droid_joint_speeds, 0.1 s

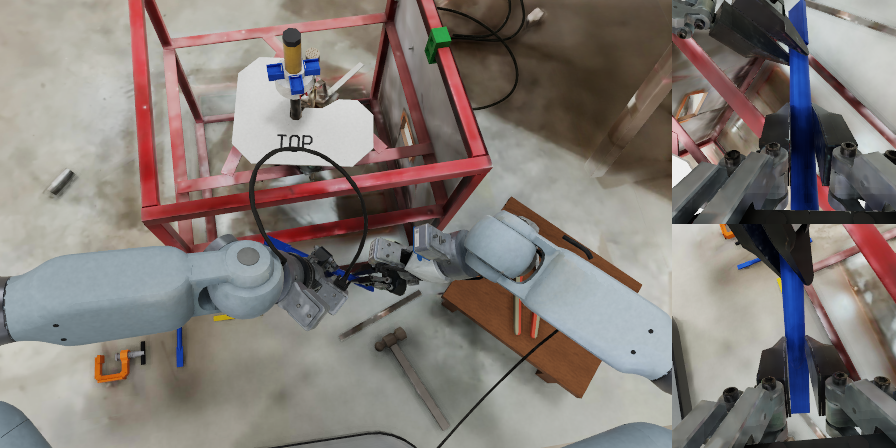R joints 21 9 -62 123 57 -36 -43, 349 -130 446, 10 64 -76, 96 -27 -9, 13. L joints -46 -59 78 -121 -28 31 40, 364 -91 467, 20 -45 -87, -60 65 -47, 13. Camera 170 -26 1297, 32 -9 -94, -14 -99 5

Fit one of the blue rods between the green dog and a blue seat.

[-0.01, -0.07, 0.00, 0.01, 0.01, 0.08, -0.02, 0.73, 0.00, 0.00, 0.00, 0.00, 0.00, 0.00, 0.00, 1.00]
